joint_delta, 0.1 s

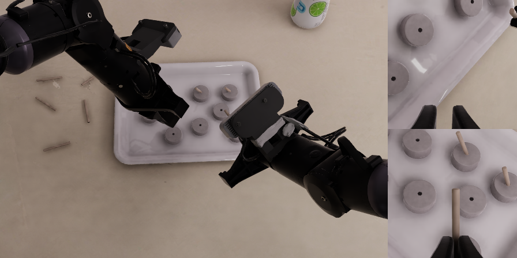R joints 38 101 -32 -1 -18 -10, 299 -79 76, 58 43 -69, 69 -71 15, 2. L joints -30 110 -75 -34 55 25, 303 35 104, -9 -50 -86, -54 -70 46, 12. Camera 6 -1 696, 42 -1 -91, 4 -100 3

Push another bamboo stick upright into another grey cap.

R537466543507417477498 L503503468432551555499
